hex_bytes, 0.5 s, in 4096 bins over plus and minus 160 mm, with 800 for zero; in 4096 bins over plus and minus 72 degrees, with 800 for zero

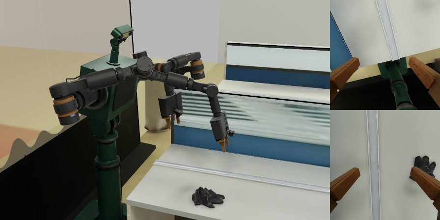R 278 771 1623, 27 95 -15, -32 -6 -95, 72. L 43 726 1790, 14 99 -8, -57 1 -82, 72. Base. Camera 939, 0 34 94, 100 0 0

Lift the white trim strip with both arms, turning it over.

83864A91B83A7DE7B4006801804801800800800003800800800
